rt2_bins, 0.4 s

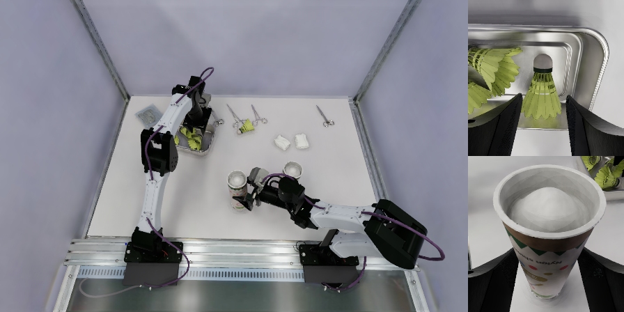R 190 8 146, 38 91 -15, 93 -38 5, 65. L 494 189 73, 24 -6 -97, -25 -97 0, 48. Camera -171 16 963, 52 1 -86, 1 -100 -1

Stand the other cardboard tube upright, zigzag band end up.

0 128 128 120 128 129 129 103 128 128 128 128 128 128 108
